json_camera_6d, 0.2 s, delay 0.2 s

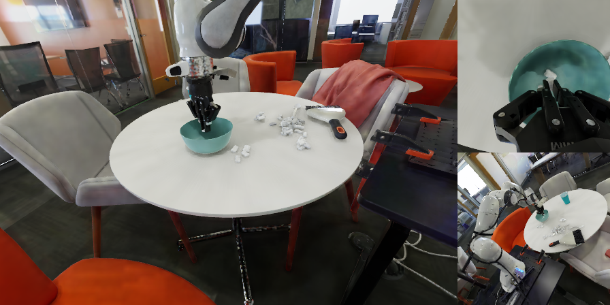R -76 -83 672, 6 84 53, 75 31 -58, 12. Camera 347, -6 -84 -54
{"arm": {"position": [-0.076, -0.083, 0.672], "rotation": [0.654, -0.439, 0.616, 0.754, 0.311, -0.579], "gripper": 0.012}}

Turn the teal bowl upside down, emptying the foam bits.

{"arm": {"position": [-0.083, -0.057, 0.682], "rotation": [0.643, -0.437, 0.629, 0.764, 0.307, -0.567], "gripper": 0.030}}
